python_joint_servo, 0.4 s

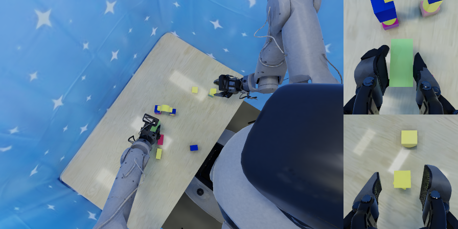R joints 26 -48 -111 -128 14 23 -64, 245 -282 96, 65 41 -64, 53 -85 0, 55. L joints -2 -57 43 -90 21 -9 5, 392 43 69, 16 -69 -71, -98 -21 -3, 29. Camera 260 88 1032, 10 -14 -98, -82 -57 0
right.servo_j([0.456, -0.836, -1.933, -2.230, 0.250, 0.408, -1.114])
right.gripper.move(0.055)
left.servo_j([-0.029, -1.003, 0.751, -1.570, 0.372, -0.153, 0.080])
left.gripper.move(0.029)

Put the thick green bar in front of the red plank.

right.gripper.move(0.054)
left.servo_j([0.154, -0.939, 0.666, -1.731, 0.325, 0.206, 0.136])
left.gripper.move(0.018)
